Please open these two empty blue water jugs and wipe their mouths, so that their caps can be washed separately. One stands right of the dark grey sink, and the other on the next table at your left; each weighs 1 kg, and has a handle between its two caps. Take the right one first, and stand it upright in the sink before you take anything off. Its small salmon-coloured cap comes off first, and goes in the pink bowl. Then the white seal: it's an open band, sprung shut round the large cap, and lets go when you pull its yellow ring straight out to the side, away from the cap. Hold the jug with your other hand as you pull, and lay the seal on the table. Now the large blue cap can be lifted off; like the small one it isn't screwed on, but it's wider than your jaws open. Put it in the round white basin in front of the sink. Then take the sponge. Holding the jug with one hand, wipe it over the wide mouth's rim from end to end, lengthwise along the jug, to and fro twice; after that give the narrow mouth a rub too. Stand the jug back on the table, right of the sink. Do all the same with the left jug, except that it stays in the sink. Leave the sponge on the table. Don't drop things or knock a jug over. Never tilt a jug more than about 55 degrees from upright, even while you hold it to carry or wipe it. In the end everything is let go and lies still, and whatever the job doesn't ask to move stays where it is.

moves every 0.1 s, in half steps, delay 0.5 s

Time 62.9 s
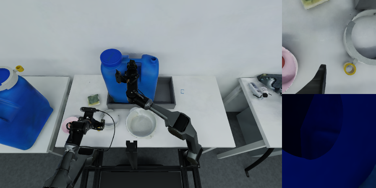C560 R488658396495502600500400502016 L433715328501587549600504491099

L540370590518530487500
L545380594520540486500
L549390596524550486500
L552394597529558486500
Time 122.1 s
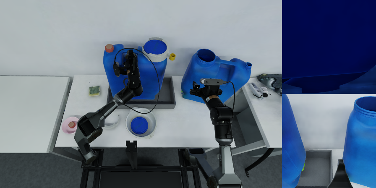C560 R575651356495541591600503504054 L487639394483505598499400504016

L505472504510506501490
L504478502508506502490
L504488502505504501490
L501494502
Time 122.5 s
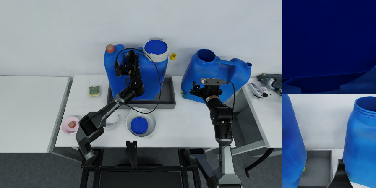C560 R575651356495541591600503504054 L487639394481505598499400505016

hold
hold
hold
L496516498497498499490
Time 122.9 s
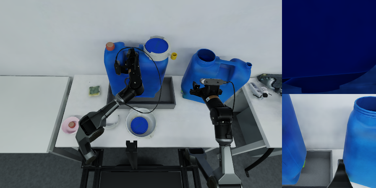C560 R575651356495541591600503504054 L488636395483500599501400501016

L495530496
L490558494497494499490
L483580494497490499490
L477588492497490499490
L471586494500490500490
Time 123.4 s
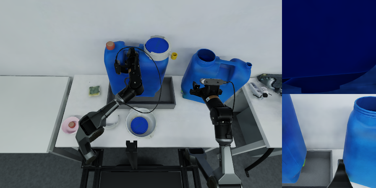C560 R575651356495541591600503504054 L488635395484500599501400500016

L472566491502492499490
L473544493503492498490
L475522493503492498490
L477512492503490498490
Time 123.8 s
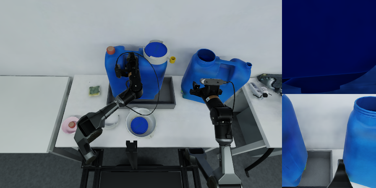C560 R575651356495541591600503504054 L487645395483501598501400501016

L477504492504490500490
L477502492503490501490
L475500493503490501539
L475498493503488501539
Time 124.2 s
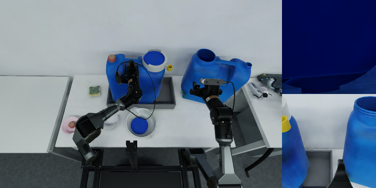C560 R575651356495541591600503504054 L486657395484503599501400503016

L476502495501488502530
L478520499497486506510
L481528499492488507500
L483528498494488506500
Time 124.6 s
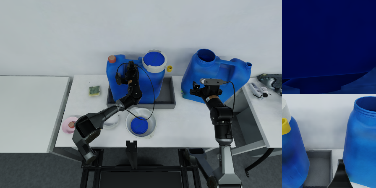C560 R575651356495541591600503504054 L486658394485502599499400502020

L489526502494492506500
L495524503494496506500
L499522503493498504500
L502522503495500503500
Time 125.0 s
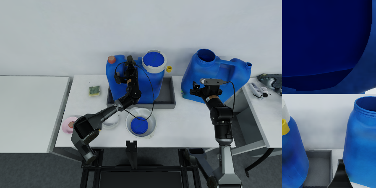C560 R575651356495541591600503504054 L485654393484498599497400497055

L505520504
L506520503
L509518504
L509516504
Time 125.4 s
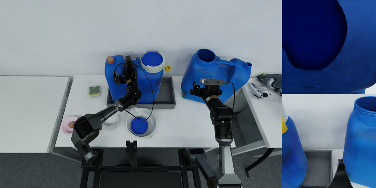C560 R575651356495541591600503504054 L483654393480497598498400497055

L509512504
L509510504
L508508502
L508508502
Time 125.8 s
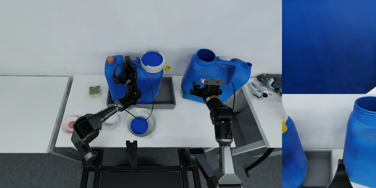C560 R575651356495541591600503504054 L482654393478497598500400497055

L505506501
L504504502
L503504501
hold
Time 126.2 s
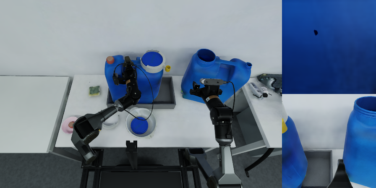C560 R575651356495541591600503504054 L482655393478498598500400498055

hold
hold
R492498502498496501500 L502502487
R483494503497494499500 L504502475
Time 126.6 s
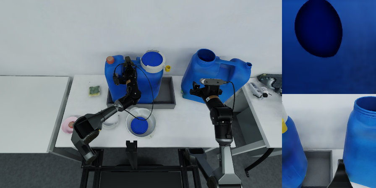C560 R575651356495541591600503504054 L482655393479498598499400498055

R461488509494486497500 L503500454
R440480512489478497500 L506490434
R430478515486474496500 L502484416501504497500
R426478515485474495500 L500482405499510498500
R420478514487474494500 L498482393500522500500
R420478514487474494500 L496478382501532502500
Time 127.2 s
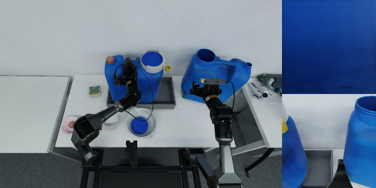C560 R574651357494542590600503505054 L483657392480500598501400500055

R426480515486478492500 L485472407512542514500
R428476512489480493500 L479466436521550525500
R444482507492484493500 L473460465529552539500
R459488505494490494500 L466452478533550545500
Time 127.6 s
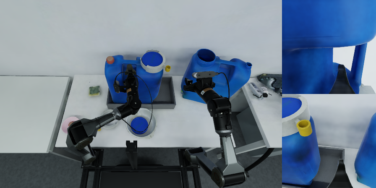C560 R563648360482548586598502519054 L486657379486501599501400501055

R479492500495494496500 L463448484534540554500
R492494498 L463448484531532561500
R500496496 L463452489523522568500
R499496494 L464458493515516570500
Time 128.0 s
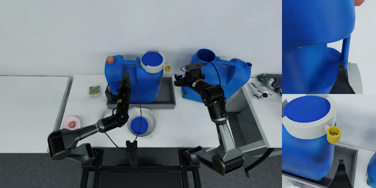C560 R550645364473555579595501532054 L482655365508497600508400496055

R499496494 L462462499512510572512
R500496496 L457462502511508575511
R500498496 L456466507509506576506
L458470511506506575500
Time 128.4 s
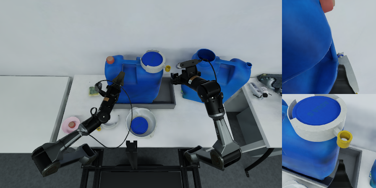C560 R546644365471557577594500535054 L476649364533489594534409477055

L461470516501506573500
L462478522495504575500
L461484525488502574500
L459486526485500574500
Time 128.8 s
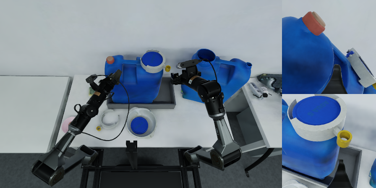C560 R546644364471557577594500535054 L470646366541501591564429472065

L457486525482496568500
L454486524481492567500
L461488520485490550500
L471488514489490537500
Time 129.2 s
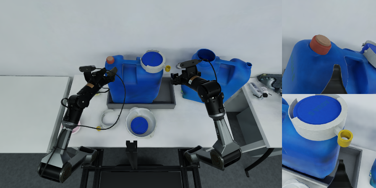C560 R546644364471557577594500535054 L463642369541520589586459469065

L485488506497494518500
L497486502500498507500
L501486502
L504484500
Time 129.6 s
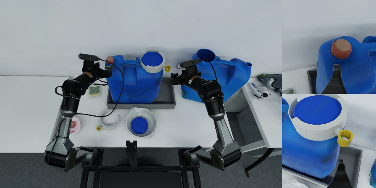C560 R546644364471557577594500535054 L456641373527543586596493473065

L505484501506502499500
L505484501506500499500
L504486500
L503488501
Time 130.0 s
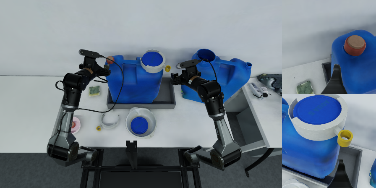C560 R546644364471557577594500535054 L453642374519551584597503476065

L499490503
L501492502
L500494500
hold
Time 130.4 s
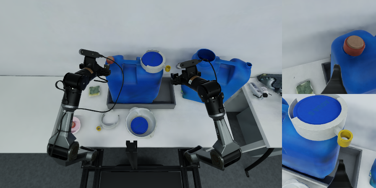C560 R546644364471557577594500535054 L453641374519551584597503476065

hold
hold
L503504510
L507510519
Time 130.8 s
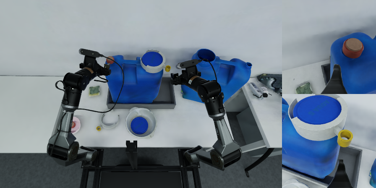C560 R546644364471557577594500535054 L454640374519550585597503476065

L514524540499502498500
L521538560
L524548574496504498500
L526554577495504496500
L524548565
L518538552
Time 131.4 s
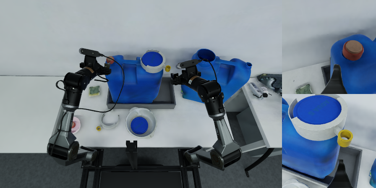C560 R546644364471557577594500535054 L454640376519548585597503476065

L510526538
L507518528
L506510518
L503504510
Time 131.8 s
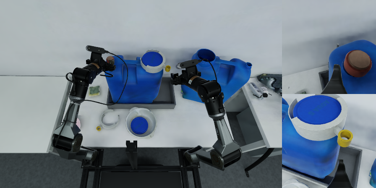C560 R546644364471557577594500535054 L458647387521549585597502475065

L500502504
hold
hold
hold
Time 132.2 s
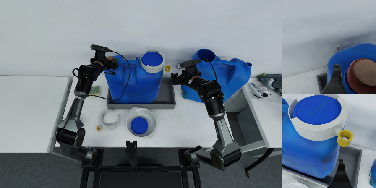C560 R546644364471557577594500535054 L460651393521550584597501475065

L501502502502500499465
L498502501502500499465
L498504501500500500478
L499506498498500501489
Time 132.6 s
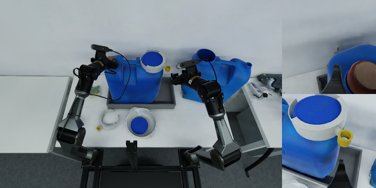C560 R546644364471557577594500535054 L460651394521550584597501475065

L501506497497500499489
L502506499497500499489
L502506499
L501506497
